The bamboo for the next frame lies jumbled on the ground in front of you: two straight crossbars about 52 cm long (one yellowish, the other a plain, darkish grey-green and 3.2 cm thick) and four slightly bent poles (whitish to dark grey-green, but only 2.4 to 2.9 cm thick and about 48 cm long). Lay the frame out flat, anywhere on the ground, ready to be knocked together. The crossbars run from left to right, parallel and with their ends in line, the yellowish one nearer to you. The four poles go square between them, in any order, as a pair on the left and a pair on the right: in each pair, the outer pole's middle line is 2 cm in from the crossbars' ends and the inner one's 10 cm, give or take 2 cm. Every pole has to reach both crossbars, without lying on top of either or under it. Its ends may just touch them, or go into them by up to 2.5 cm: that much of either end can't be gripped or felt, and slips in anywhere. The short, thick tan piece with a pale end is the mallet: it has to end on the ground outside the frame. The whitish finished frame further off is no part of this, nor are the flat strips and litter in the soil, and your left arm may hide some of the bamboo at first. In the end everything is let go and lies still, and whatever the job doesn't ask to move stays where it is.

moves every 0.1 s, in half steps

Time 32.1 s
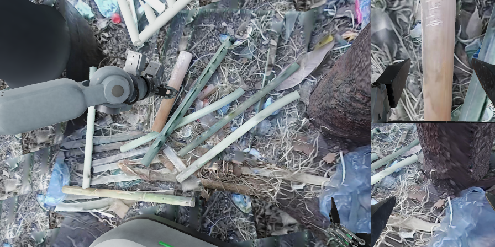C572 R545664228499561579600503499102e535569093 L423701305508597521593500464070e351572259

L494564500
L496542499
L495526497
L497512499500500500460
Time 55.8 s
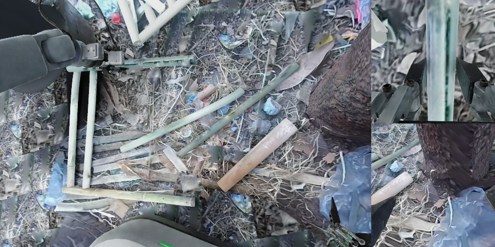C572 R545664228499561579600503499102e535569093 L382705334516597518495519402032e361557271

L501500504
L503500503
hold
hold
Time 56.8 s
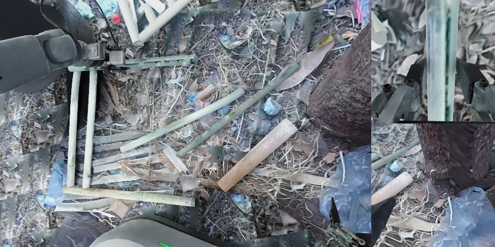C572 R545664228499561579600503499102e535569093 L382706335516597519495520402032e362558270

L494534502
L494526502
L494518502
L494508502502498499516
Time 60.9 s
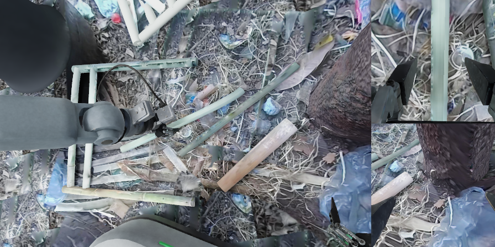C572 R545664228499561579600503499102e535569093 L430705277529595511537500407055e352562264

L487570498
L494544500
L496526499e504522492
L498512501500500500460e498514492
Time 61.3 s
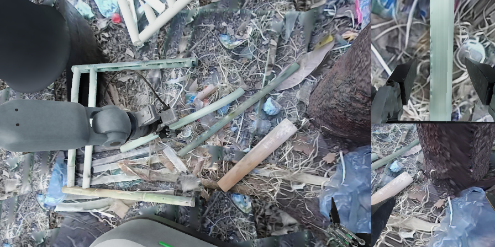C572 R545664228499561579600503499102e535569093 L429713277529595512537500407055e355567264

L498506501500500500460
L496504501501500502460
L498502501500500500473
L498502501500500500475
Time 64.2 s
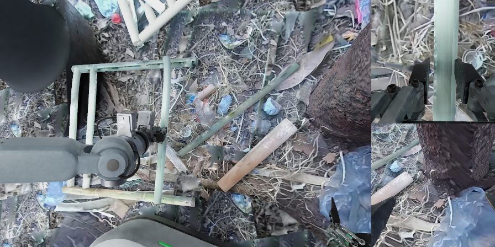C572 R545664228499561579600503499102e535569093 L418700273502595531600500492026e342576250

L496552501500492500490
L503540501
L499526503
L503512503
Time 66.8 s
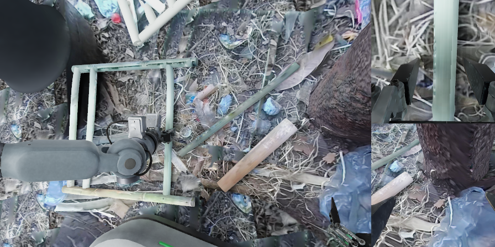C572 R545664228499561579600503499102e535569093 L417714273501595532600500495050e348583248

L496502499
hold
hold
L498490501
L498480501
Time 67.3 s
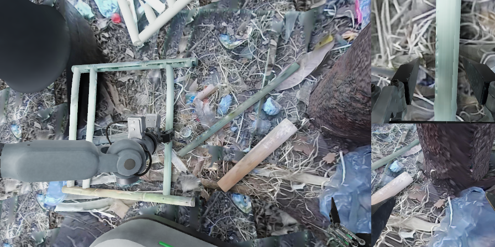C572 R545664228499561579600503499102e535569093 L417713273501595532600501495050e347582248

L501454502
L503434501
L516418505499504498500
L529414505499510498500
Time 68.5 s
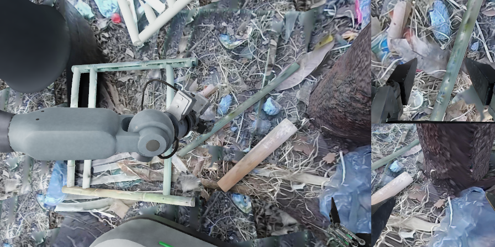C572 R545664228499561579600503499102e535569093 L460694280520595523576499435056e365579262

L609502530500542500500
L592502531501538502500
L561502524503526501500
L534500520503514501500e547468529
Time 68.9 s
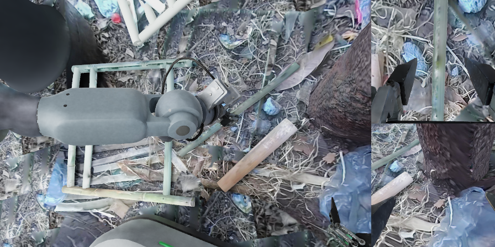C572 R545664228499561579600503499102e535569093 L477694283525595517559499419056e379578267

L513502508500506500500e528472520
L506498511
L497500505
hold
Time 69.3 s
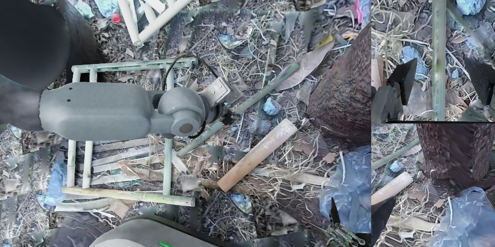C572 R545664228499561579600503499102e535569093 L478695284525595517557499418056e382575269

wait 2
L501512502
L501526502
L500558500
L501582497e544524492
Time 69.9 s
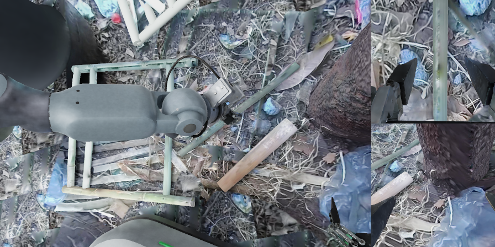C572 R545664228499561579600503499102e535569093 L479702285526595517557499418056e384578268

L495582497e543524490
L492568502
L495544504
L498526501
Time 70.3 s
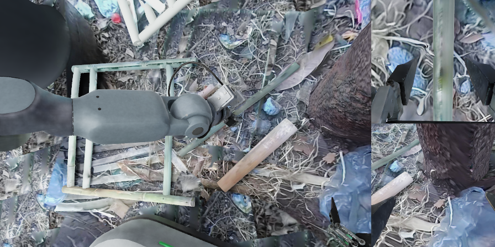C572 R545664228499561579600503499102e535569093 L478713285525595517557499418056e390581266

L500512500502500499460
L501506497502502499460
L501504496501502502460
L501502497498500501473
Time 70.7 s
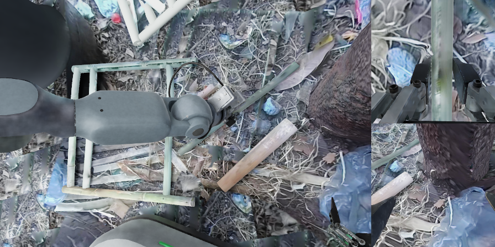C572 R545664228499561579600503499102e535569093 L478714285526595518557500418024e391582266

L501502497498500501477
L499502498500500500476
L499502498500500500476
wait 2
L499494496
L498486494499498503490
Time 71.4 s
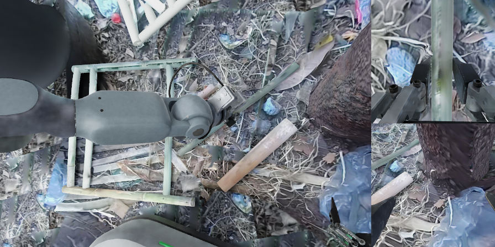C572 R545664228499561579600503499102e535569093 L478714285525595517557500418024e390582266

L501460496
L508434504
L502418506503496497490
L496414499501492496490
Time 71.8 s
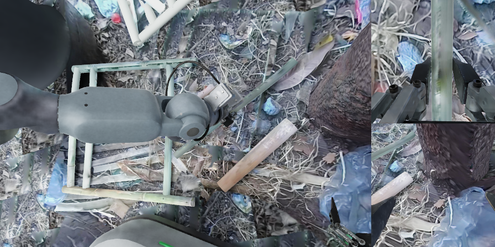C572 R545664228499561579600503499102e535569093 L476703284523596518560501420024e385577268

L475432487499480496490e453470509
L460448486501468497490e449484498
L437472474502456499490
L426486465501448497490
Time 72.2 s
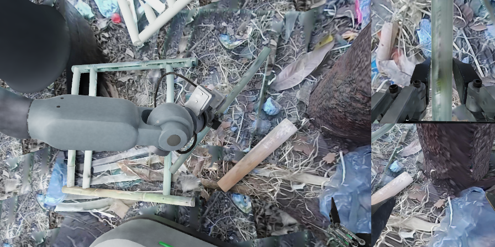C572 R545664228499561579600503499102e535569093 L467695282519595524576502435024e376575268

L419494459499444496490
L418496462499444496490
L420498467499446498490e438532453
L422500469499446498490e444532451
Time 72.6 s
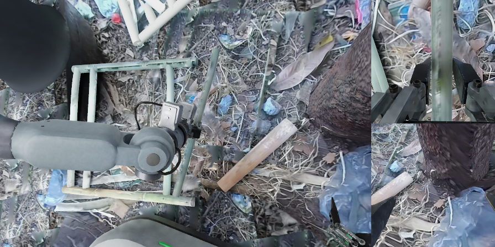C572 R545664228499561579600503499102e535569093 L449695276508595530595501470024e363580260

L439516474499456498490
L455530479499468498490
L474542492502482499490
L485550499502492499490
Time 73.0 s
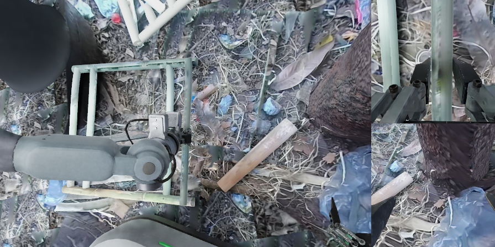C572 R545664228499561579600503499102e535569093 L438701271501595531600501494024e358586254

L499538503
L501524504
L502510508
L504500507e500508494
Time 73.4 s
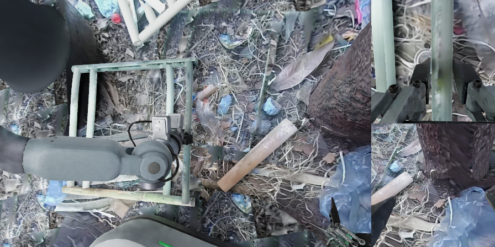C572 R545664228499561579600503499102e535569093 L437707271501595531600500494024e359588252

L504496505
L504496505
L502496506
L502496506
L502496506
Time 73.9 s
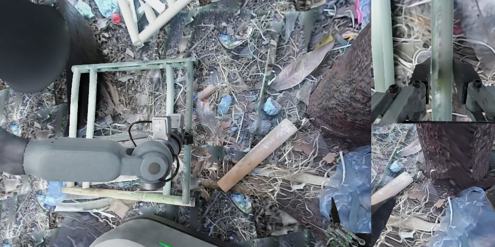C572 R545664228499561579600503499102e535569093 L438707271502595531600500494024e359589251

L501496504
L501498504
hold
hold
L499508503
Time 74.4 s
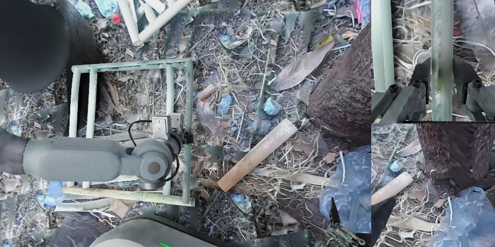C572 R545664228499561579600503499102e535569093 L438707271502595531600500495024e359589251

L497518503
L497528503
L497534499
L497528497
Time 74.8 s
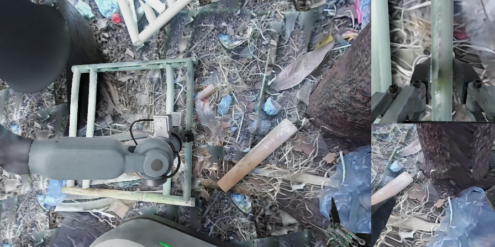C572 R545664228499561579600503499102e535569093 L437711273502595532600500495024e360590251

L498520494
L503512495498500501526
L503506495500500500526
L503504495500500500523
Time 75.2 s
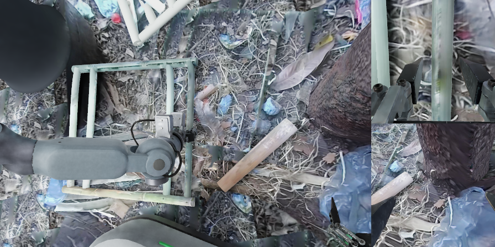C572 R545664228499561579600503499102e535569093 L437713273501595532600500495045e361591251

L500504494498500501507
L502504493
L500504494
L501502496
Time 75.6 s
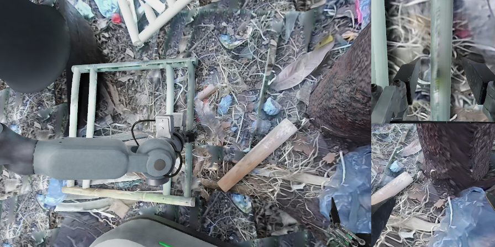C572 R545664228499561579600503499102e535569093 L437714272501595531600500495048e361591251

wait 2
L499488498
L499476498
L501444502
L501418504
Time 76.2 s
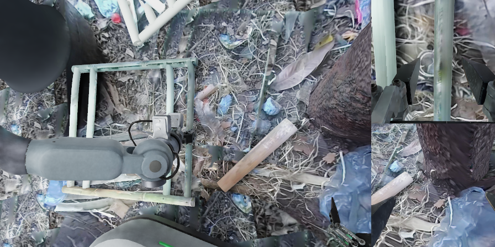C572 R545664228499561579600503499102e535569093 L436709271500595531600501495048e360589251

L508388504
L509374501e457462504
L509374503e460466500
L511380503
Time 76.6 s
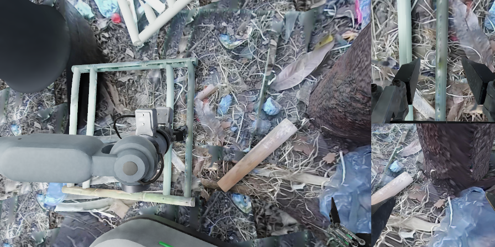C572 R545664228499561579600503499102e535569093 L436687272500595531600502495048e352582253

L509412501
L509442503
L501474502
L501488504
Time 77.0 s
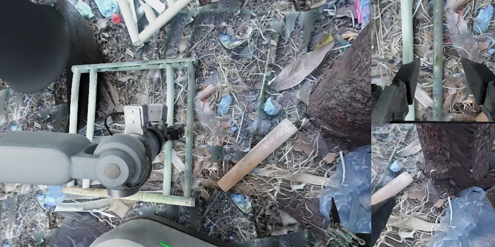C572 R545664228499561579600503499102e535569093 L437674272501595531600500495048e350578254

L499498503
hold
hold
hold
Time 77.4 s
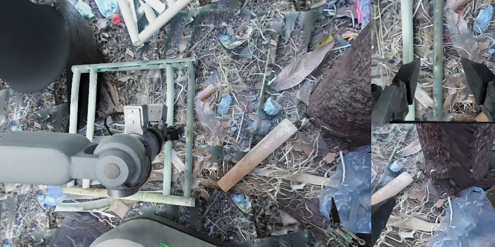C572 R545664228499561579600503499102e535569093 L437674272501595531600500495048e350578254

hold
hold
hold
hold
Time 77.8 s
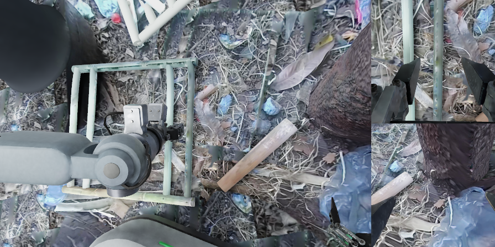C572 R545664228499561579600503499102e535569093 L437674272501595531600500495048e349578254

hold
hold
hold
hold
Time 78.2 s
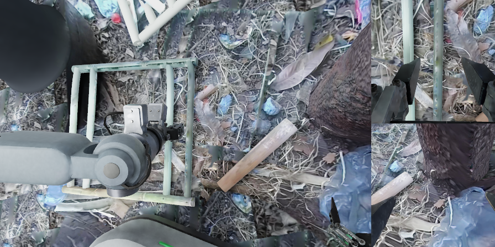C572 R545664228499561579600503499102e535569093 L437674272501595531600500495048e349578254

done
